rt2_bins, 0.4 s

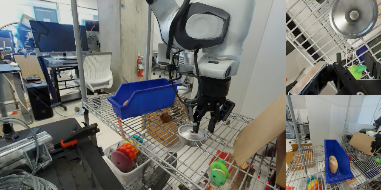R 603 -65 93, 0 2 -100, 87 -50 -1, 44. Camera 231 -254 333, 56 75 -35, 80 -59 3

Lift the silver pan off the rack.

0 128 128 128 127 129 127 125
